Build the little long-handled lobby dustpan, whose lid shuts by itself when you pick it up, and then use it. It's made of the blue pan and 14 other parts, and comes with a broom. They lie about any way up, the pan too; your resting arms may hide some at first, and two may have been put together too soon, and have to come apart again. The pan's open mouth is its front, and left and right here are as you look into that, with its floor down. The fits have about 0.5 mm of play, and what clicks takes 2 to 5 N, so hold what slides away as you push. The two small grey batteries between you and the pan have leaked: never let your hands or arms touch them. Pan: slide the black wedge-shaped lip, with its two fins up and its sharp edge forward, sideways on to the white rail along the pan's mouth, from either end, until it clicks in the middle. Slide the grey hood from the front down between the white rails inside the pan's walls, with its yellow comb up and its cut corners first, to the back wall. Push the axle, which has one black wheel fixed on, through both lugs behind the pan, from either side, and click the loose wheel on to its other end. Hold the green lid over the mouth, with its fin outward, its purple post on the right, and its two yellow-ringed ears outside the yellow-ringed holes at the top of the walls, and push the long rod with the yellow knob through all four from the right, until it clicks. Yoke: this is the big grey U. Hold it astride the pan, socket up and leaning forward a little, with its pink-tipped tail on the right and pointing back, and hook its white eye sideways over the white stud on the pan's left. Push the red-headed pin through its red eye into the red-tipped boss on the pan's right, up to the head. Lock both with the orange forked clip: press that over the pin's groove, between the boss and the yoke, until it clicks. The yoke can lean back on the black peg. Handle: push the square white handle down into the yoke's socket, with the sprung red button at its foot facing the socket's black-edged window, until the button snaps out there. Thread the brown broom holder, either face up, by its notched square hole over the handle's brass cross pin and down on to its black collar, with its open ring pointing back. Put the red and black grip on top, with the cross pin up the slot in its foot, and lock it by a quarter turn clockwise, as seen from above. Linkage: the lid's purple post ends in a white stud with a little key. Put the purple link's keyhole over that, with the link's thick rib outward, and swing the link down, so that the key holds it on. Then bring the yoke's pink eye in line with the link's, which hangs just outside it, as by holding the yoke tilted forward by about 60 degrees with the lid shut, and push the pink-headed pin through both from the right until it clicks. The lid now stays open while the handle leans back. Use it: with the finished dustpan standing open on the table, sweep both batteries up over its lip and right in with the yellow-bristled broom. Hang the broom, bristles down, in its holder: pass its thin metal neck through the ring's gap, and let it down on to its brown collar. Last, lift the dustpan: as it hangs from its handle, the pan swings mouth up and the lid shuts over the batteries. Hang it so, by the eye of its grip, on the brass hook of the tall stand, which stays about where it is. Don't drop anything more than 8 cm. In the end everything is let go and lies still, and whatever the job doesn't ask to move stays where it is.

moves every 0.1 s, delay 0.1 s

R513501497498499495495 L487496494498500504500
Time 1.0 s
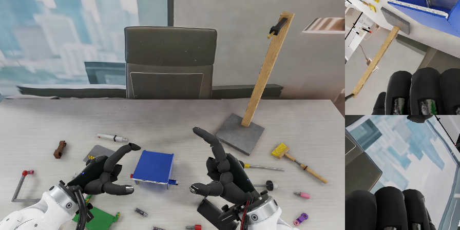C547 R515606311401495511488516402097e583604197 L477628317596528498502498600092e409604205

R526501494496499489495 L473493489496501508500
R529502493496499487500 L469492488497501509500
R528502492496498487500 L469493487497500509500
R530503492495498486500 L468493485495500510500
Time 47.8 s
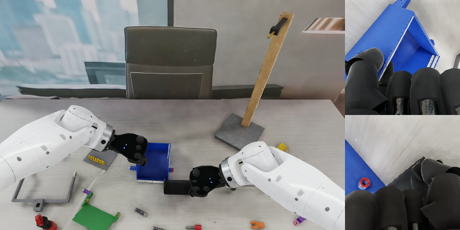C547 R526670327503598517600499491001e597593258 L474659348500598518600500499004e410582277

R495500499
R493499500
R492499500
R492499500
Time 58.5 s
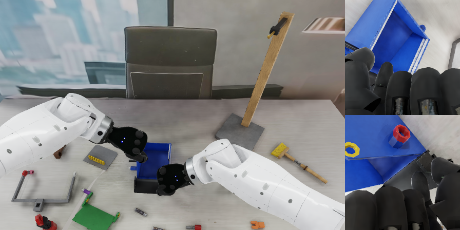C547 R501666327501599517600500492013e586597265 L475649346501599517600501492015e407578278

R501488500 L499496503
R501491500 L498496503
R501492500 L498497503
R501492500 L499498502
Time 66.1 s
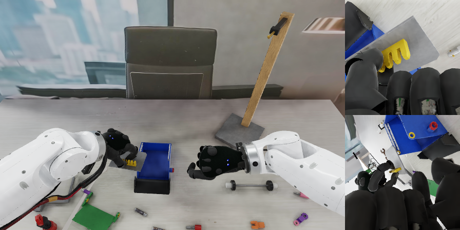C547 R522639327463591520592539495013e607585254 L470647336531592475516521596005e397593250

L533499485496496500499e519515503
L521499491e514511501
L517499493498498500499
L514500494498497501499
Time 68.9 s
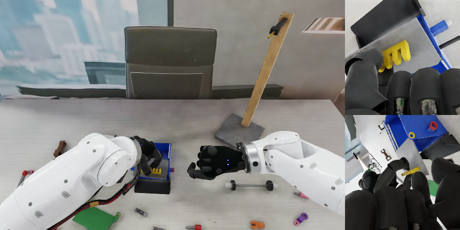C547 R523639327463591520592539494013e607585254 L489648330532590470505530595004e410601255

L501501505
L501501505
L500501505
L500501505
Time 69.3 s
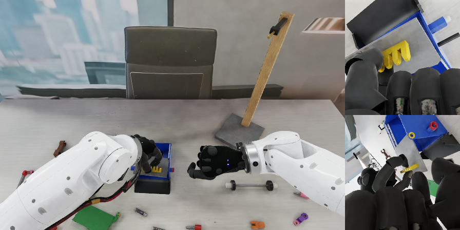C547 R523639327463591520592539494013e607585254 L489649332532590470505530595004e410601256

L501500505
L501500504
L501501504
L501501505
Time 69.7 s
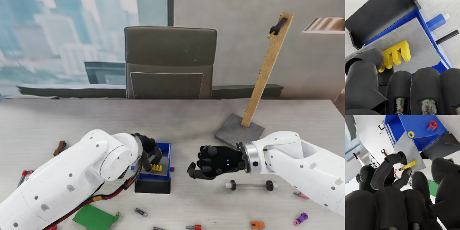C547 R523639327463591520592539494013e607585254 L489649334532590470505530595004e411601257

L500501505
L500501505
L500501503
hold
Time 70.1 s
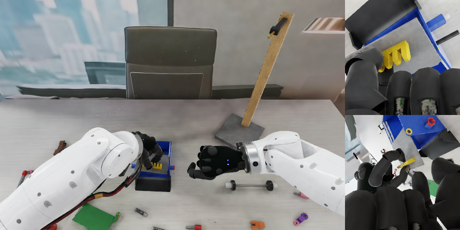C547 R523639327463591520592539494013e607585254 L489649335532590470505530595004e412601258

hold
hold
L500499497498498499499
L500498495497497498499
L500498495497497498499
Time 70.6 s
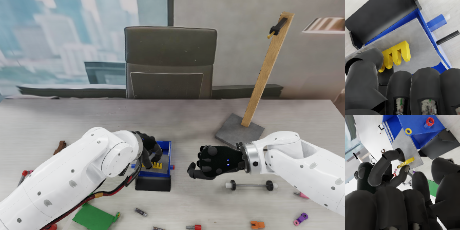C547 R523639327463591520592539494013e607585254 L489649335533589469504531595004e412601258

L501498494497498498499
L501497492497497498499
L501498493497498498499
L500499496
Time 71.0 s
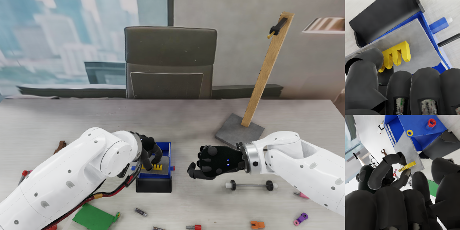C547 R523639327463591520592539494013e607585254 L490648333537587467502535594004e412601257

hold
hold
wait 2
L501501498499497500499
L502501497499495500499
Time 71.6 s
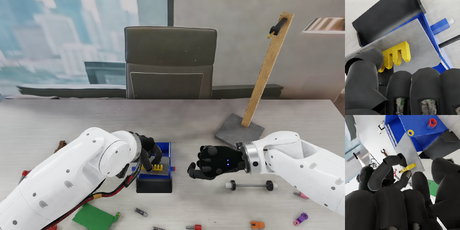C547 R523639327463591520592539494013e607585254 L490648333538586467501536593004e412601257

L503502498499496499499
L503502498499497499499
L503502500
L502503502
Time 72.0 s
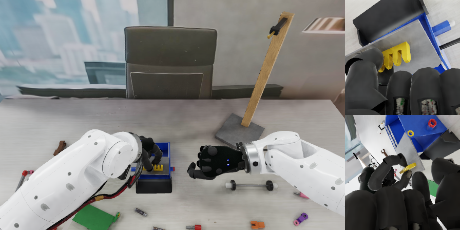C547 R523639327463591520592539494013e607585254 L490648333540586468496536593004e413602256

L502503503
L501502504
L501502504
L501502504
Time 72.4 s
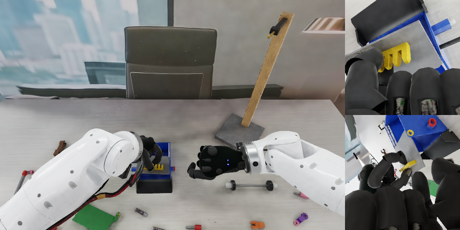C547 R523639327463591520592539494013e607585254 L490649334541586468496537593004e414602257

L501502504
L501502504
L501502505
L501502505
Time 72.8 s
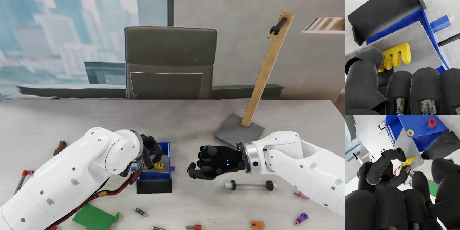C547 R523639327463591520592539494013e607585254 L490649335541586468496537593004e414602258

L501501503
hold
hold
hold
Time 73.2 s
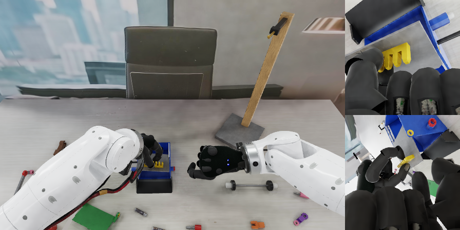C547 R523639327463591520592539494013e607585254 L491649336541586468496537593004e415602258

L501499496500499499499
L501498492500498498499
L500498493
L499498494
L500498494499499498499
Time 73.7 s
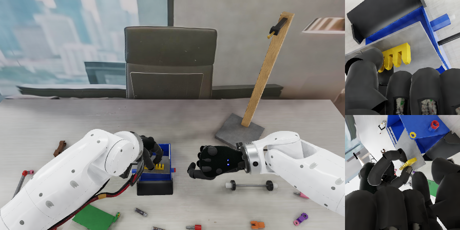C547 R523639327463591520592539494013e607585254 L491649334542585469495537593004e414603256

L500498494
L499498494500498499499
L499497493500497498499
L500497494
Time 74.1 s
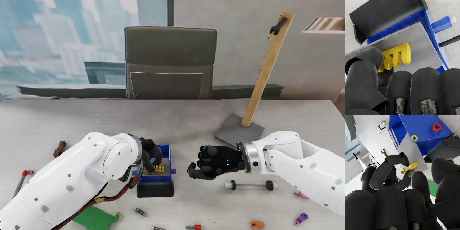C547 R523639327463591520592539494013e607585254 L491648332545584469494538592004e413603255

L500498497
hold
hold
hold
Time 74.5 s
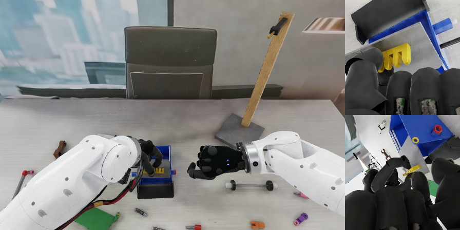C547 R523639327463591520592539494013e607585254 L491648330546583469493538592004e412603253

L500499499
L500499497500499499499
L500499496
L500500496500499498499
L501500496501498498499
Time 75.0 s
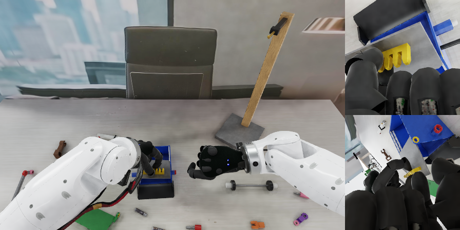C547 R523639327463591520592539494013e607585254 L491648329547583470493538592004e412604252

L501500495
L501501495
L501501497500499499499
L500502500
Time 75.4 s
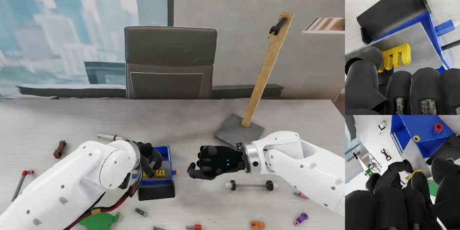C547 R523639327463591520592539494013e607585254 L492647328549582471492537592004e412604250

L500502502
L500502503
L500502504
L499503505
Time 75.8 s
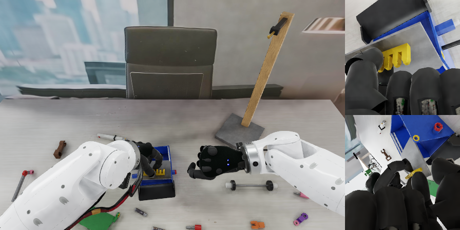C547 R523639327463591520592539494014e607585254 L492648329550582472492537592004e412604250

L499503505
L499503505
L499503505
L499503505
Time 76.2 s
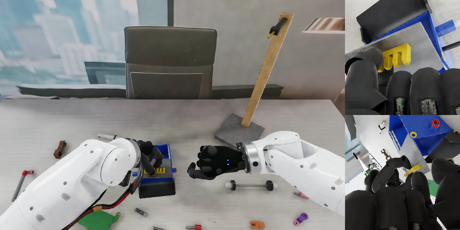C547 R523639327463591520592539494014e607585254 L492648331550582472492537592004e413604251

L498503505
L498503503
L499502501
L499502500
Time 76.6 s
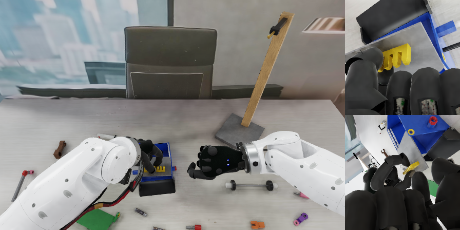C547 R523639327463591520592539494014e607585254 L492648332550582472492537592004e413604252

L499502500
L499502501
L499502500
L499502500
hold
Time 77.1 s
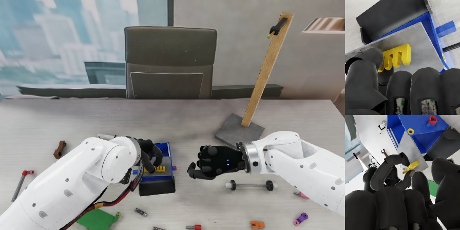C547 R523639327463591520592539494014e607585254 L492648332550582472492537592004e413604252

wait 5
L500500497498498500499
L501498495496496499499
L502497494495495499499
L504496493495495498499
L505497495497498499499
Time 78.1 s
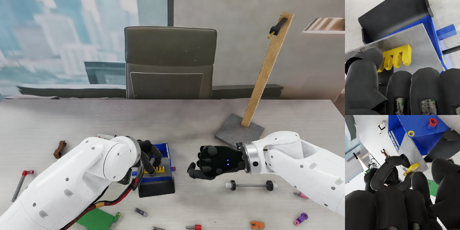C547 R523639327463591520592539494014e607585254 L492648331553580471486542590004e414604252

L504498497
L503498498
L503498499
L503498499
L503499498
L502499499
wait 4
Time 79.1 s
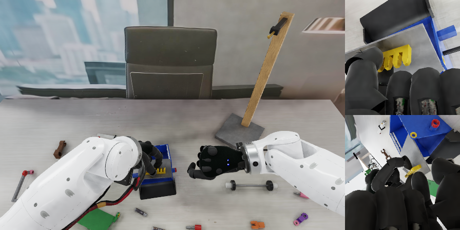C547 R523639327463591520592539494014e607585254 L492648330553579470485544589004e415605252

hold
L501500499500498499499
L502500497499495499499
L502500497499495499499
L501501498499496499499
L500502501
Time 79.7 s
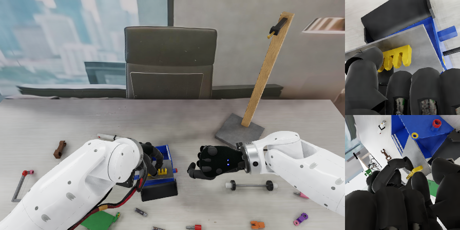C547 R523639327463591520592539494014e607585254 L493648329556578472481545587004e415605252

L499502503
L498502505
L497503506
L497503506
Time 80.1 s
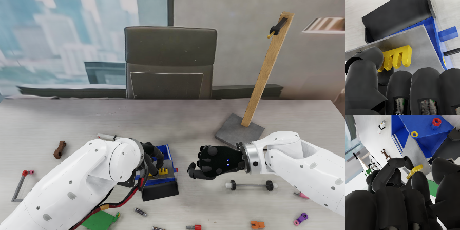C547 R523639327463591520592539494014e607585254 L494648330557577472481545587004e416606252

L496503506
L496503507
L496503507
L496504507
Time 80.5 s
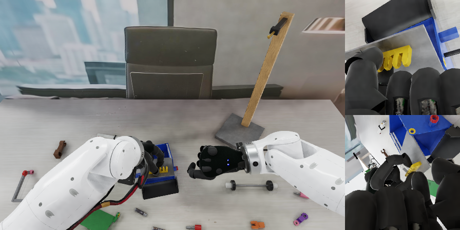C547 R523639327463591520592539494014e607585254 L494648331557577472481545587004e417606253

L496504506
L496503504
L496503503
L496502502
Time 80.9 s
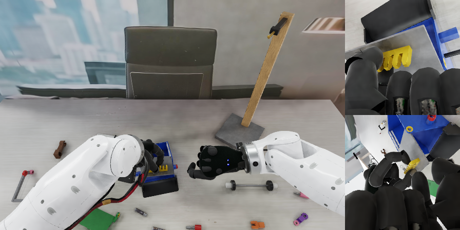C547 R523639327463591520592539494014e607585254 L494649333557577472481545587004e417606253

L496502502
L496502502
L497501501
L498501501
hold
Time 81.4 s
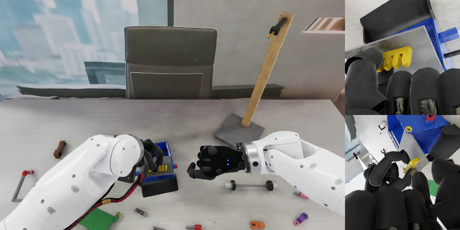C547 R523639327463591520592539494014e607585254 L493649333557577472481545587004e417606253

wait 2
L500499498499498499499
L502497495498496498499
L504497494498497498499
L506496494498497497499
L507495493497496496499
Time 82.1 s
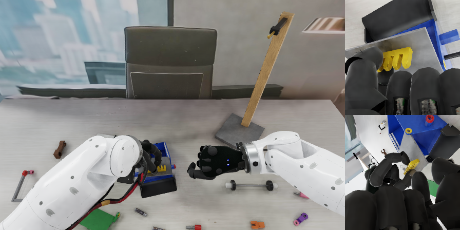C547 R523639327463591520592539494014e607585254 L493649332559576474477547585004e417606252

L507496493498497497499
L507497495
L506498497
L505498497
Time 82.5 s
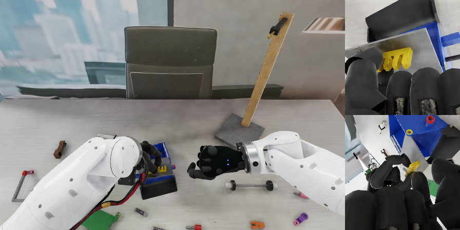C547 R523639327463591520592539494014e607585254 L493648331562575475474549583004e417607251

L505498497
L505498497
L504498498
L503499499
hold
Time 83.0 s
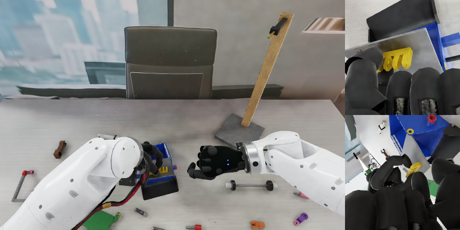C547 R523639327463591520592539494014e607585254 L494648331562574475475550583004e418607251

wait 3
L501498500
L501497499
L501497497
L501497495
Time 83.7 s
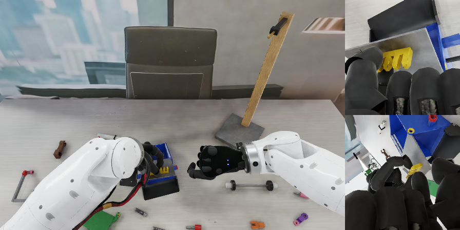C547 R523639327463591520592539494014e607585254 L495647330563574474475550583004e418607251

L500498494
L500499493
L499500497
hold
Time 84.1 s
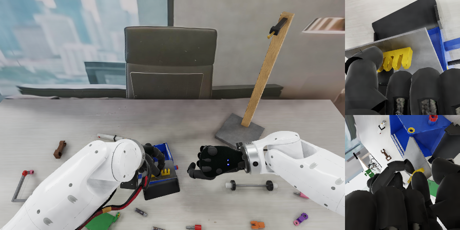C547 R523639327463591520592539494014e607585254 L496646328563574474475550583004e417607250

L498500501
L498500501
L498500501
L498500501
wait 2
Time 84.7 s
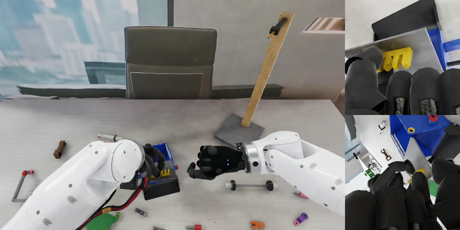C547 R523639327463591520592539494014e607585254 L496646328562574474475550583004e417607250

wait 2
L500502500500498499499
L501503501501495498499
L502504501501494498499
L503505500501495497499
L502504499500498498499
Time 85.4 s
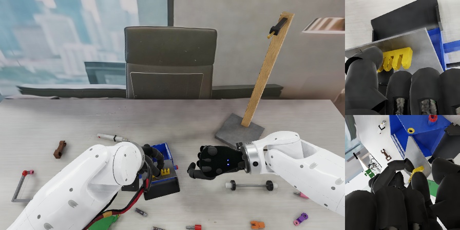C547 R523639327463591520592539494014e607585254 L496647328566573480471549582004e418608248

L501503498
hold
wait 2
L501501501
L500501502
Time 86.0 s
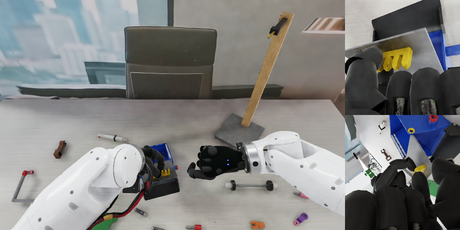C547 R523639327463591520592539494014e607585254 L496648328567572480471549582004e418609247

L499501504
L499501506501500499500
L499501506
L499501505
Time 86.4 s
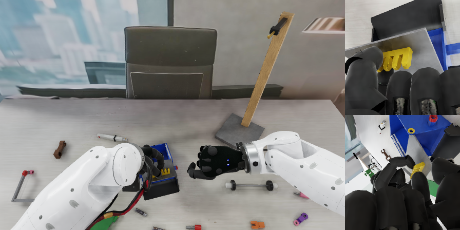C547 R523639327463591520592539494014e607585254 L496648330567572481471549582004e419609247

L499501504
L499500505
L499500506
L499501506
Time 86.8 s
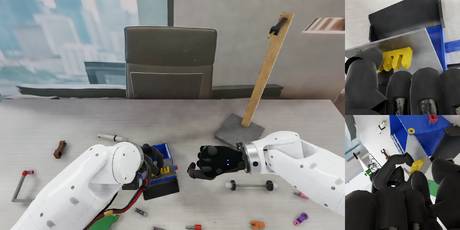C547 R523639327463591520592539494014e607585254 L495649331567571480471550582004e419609248

L499501505
L499502505
L499502505
L499502505
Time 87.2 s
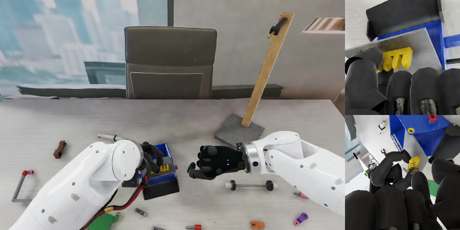C547 R523639327463591520592539494014e607585254 L495649333567571481471549582004e420608249

L499501503
L500501501
hold
hold
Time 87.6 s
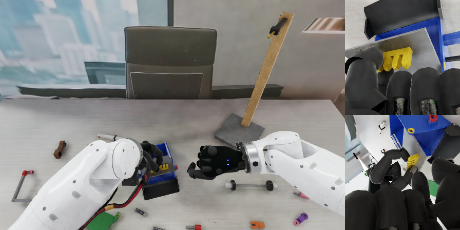C547 R523639327463591520592539494014e607585255 L495649334567571481471549582004e420608249

R496501509494506499513
R491502518488511497513
R488500521487513497519
R487498523487513498514
